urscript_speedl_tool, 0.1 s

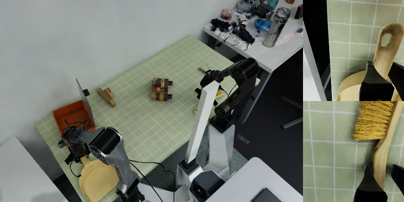R 308 1131 848, 13 98 12, 68 0 -74, 40. L -320 1092 495, 0 100 0, 72 0 70, 28. Camera 1147, 0 79 61, 100 0 0

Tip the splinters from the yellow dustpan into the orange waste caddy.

speedl(in_tool([0.000, 0.000, 0.000, 0.00, 0.00, 0.00]), a=5) # right
rq_move(151) # right
speedl(in_tool([-0.005, 0.003, -0.002, 0.00, 0.00, 0.00]), a=5) # left
rq_move(213) # left
